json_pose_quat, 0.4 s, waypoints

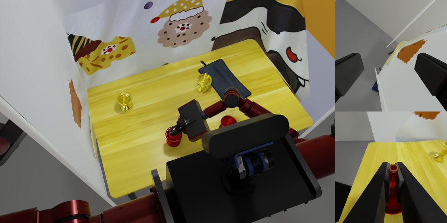R 330 31 132, 3 84 -54, 100 -3 0, 7. L 351 507 428, 58 1 -82, 49 -80 34, 78. Camera -89 196 1169, 44 -15 -88, -32 -95 0
{"right": {"position": [0.330, 0.031, 0.132], "rotation": [0.334, -0.629, -0.610, -0.347], "gripper": 0.007}, "left": {"position": [0.351, 0.507, 0.428], "rotation": [0.093, 0.903, 0.303, 0.289], "gripper": 0.078}}

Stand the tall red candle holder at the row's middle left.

{"right": {"position": [0.315, 0.034, 0.133], "rotation": [0.343, -0.617, -0.619, -0.344], "gripper": 0.000}, "left": {"gripper": 0.077}}
